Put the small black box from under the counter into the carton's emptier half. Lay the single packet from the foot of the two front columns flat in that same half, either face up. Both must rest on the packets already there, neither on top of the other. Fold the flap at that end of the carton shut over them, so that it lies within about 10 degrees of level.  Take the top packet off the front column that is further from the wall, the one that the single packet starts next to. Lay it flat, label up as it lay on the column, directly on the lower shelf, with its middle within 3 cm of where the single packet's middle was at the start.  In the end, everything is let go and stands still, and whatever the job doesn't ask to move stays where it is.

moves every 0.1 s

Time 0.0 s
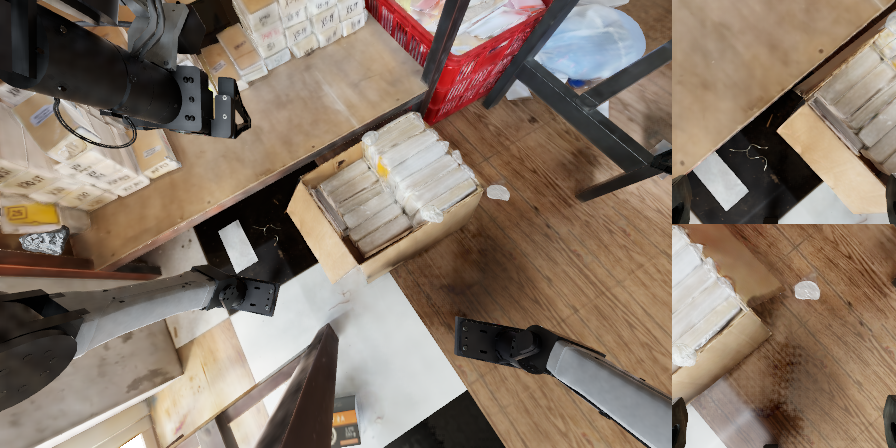C574 R605566284507588546599501484098 L449567311507588546599501483098

R488504496500496500500 L489507501502497500500
R475508492499492500500 L478513501504494500500
R463511488499488500500 L467518501507491500500
R459508485500486499500 L463513503511490500500
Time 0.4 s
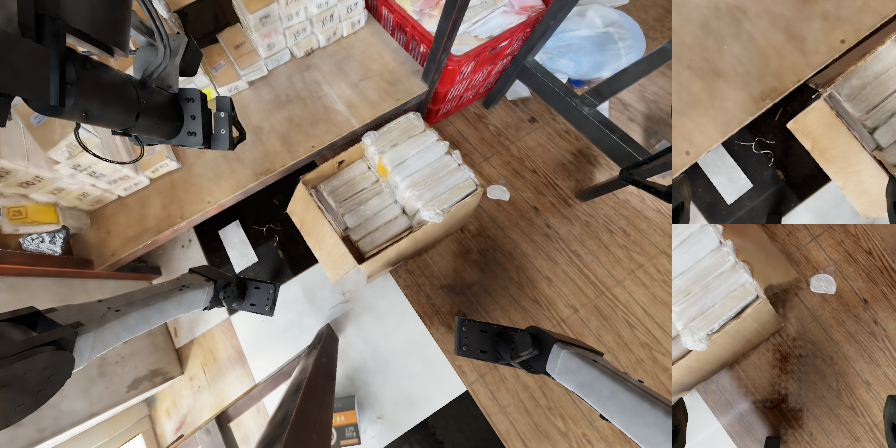C574 R596570282501590544600501495098 L442574310502589546600503491098

R464507485501488499500 L467509505512492500500
R465508485501489499500 L467509508513492500500
R465511486500489499500 L466511510513492500500
R463511486500489499500 L464513510513492501500
